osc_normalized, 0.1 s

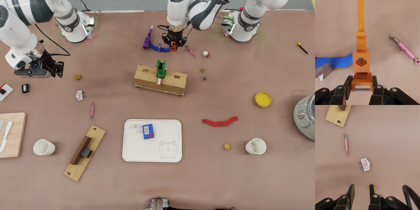R 429 -456 263, 0 0 -100, 1 -100 0, 26. L 154 89 77, 0 0 -100, 23 97 0, 34. Camera 852 20 1050, -33 -2 -94, -1 100 -2

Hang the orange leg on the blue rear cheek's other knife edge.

[0.000, 0.000, 0.000, 0.000, 0.000, 0.000, 0.38, 0.001, 0.000, -0.026, 0.000, 0.000, 0.000, 1.00]
